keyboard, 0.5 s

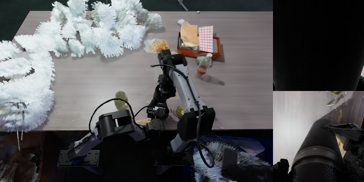R 154 703 449, 6 99 9, 7 8 -99, 67. L 134 815 447, 20 1 98, 98 0 -20, 74. Camera 912, 1 84 54, 100 -1 0

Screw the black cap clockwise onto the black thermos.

R> e10 x4 L> r2 x41
